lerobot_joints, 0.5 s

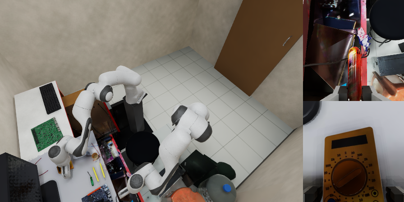R joints 1 59 11 -64 -18 127 92, 783 -205 246, 11 -7 -99, -50 -86 0, 78. L joints 29 29 -31 -121 15 151 144, 596 263 264, 9 -13 -99, -93 34 -13, 16. Camera 624 441 1429, -46 -36 -81, -62 78 0
{"right_j1.pos": 1.3, "right_j2.pos": 58.8, "right_j3.pos": 10.9, "right_j4.pos": -63.9, "right_j5.pos": -18.0, "right_j6.pos": 127.2, "right_j7.pos": 91.9, "right_grip.pos": 100, "left_j1.pos": 29.1, "left_j2.pos": 29.3, "left_j3.pos": -31.5, "left_j4.pos": -121.0, "left_j5.pos": 14.9, "left_j6.pos": 151.0, "left_j7.pos": 144.1, "left_grip.pos": 20}

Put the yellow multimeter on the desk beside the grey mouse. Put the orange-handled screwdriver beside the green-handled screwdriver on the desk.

{"right_j1.pos": 0.0, "right_j2.pos": 49.1, "right_j3.pos": 12.0, "right_j4.pos": -71.6, "right_j5.pos": -17.1, "right_j6.pos": 125.2, "right_j7.pos": 91.7, "right_grip.pos": 100, "left_j1.pos": 17.3, "left_j2.pos": 29.4, "left_j3.pos": -31.2, "left_j4.pos": -117.3, "left_j5.pos": 17.4, "left_j6.pos": 151.9, "left_j7.pos": 131.0, "left_grip.pos": 0}
